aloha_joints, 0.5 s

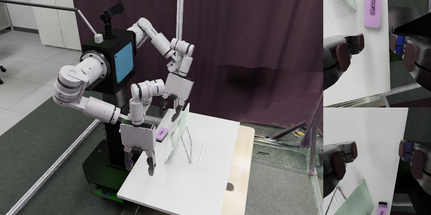R joints 152 -108 -63 -99 122 -141 -142, 361 -437 105, 1 0 -100, -100 -1 -1, 101. L joints -138 -96 148 -104 -64 113 2, 336 43 88, -21 -24 -95, -98 9 19, 71. Camera 787 -1302 1131, -28 78 -56, 94 34 0
[-2.415, -1.671, 2.584, -1.811, -1.109, 1.981, 0.035, 0.70, 2.659, -1.893, -1.095, -1.727, 2.122, -2.457, -2.474, 1.00]

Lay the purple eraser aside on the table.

[-2.410, -1.714, 2.626, -1.791, -1.076, 1.951, 0.070, 0.69, 2.659, -1.893, -1.095, -1.727, 2.122, -2.457, -2.474, 1.00]
